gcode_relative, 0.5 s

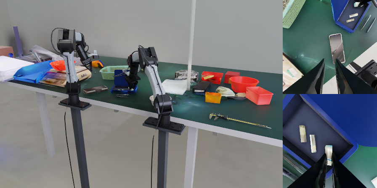R 365 100 35, 16 28 -95, 89 -45 2, 14. L 269 390 165, 27 -24 -93, -64 -77 1, 28. Camera -938 -675 559, 83 44 -36, 46 -89 -1

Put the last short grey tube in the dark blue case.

T1 G91 G1 X-0.2 Y-0.6 Z-1.7 A0.0 B0.0 C0.0 S0.0
T2 G91 G1 X0.0 Y0.0 Z0.0 A0.0 B0.0 C0.0 S27.7
